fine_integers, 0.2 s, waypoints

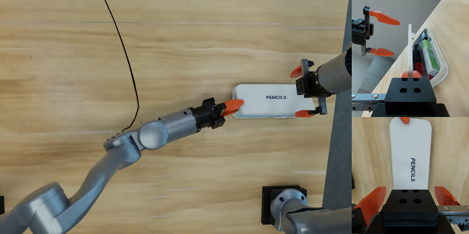R 314 -381 98, -29 1 -96, 96 -1 -29, 90. L 290 -253 55, 27 -94 -19, -54 1 -84, 8. Camera 341 -15 734, -12 -11 -99, 0 -99 11
31441,-38105,9822,-20690,-20494,2975,9033,28958,-25283,5537,9256,-21021,18865,835

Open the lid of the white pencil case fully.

30485,-38315,13373,-21301,-21090,1996,8910,29564,-25285,6106,10084,-20398,17844,280
